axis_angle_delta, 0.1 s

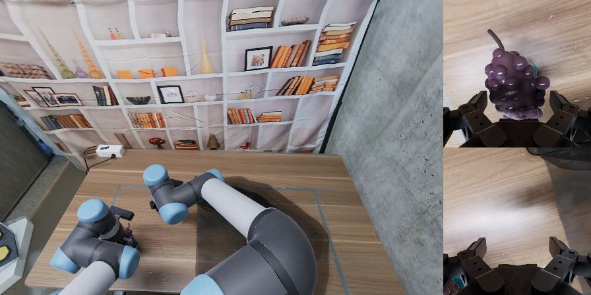R 367 144 124, 0 0 -100, -27 -96 0, 85. L 264 325 83, -1 0 -100, -29 -96 0, 84. Camera -43 -66 966, 69 -1 -72, -1 -100 0

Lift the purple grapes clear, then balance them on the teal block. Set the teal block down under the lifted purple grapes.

right position: 0.0 0.0 0.0; gripper: 8.5
left position: 0.0 0.0 1.2; gripper: 8.5
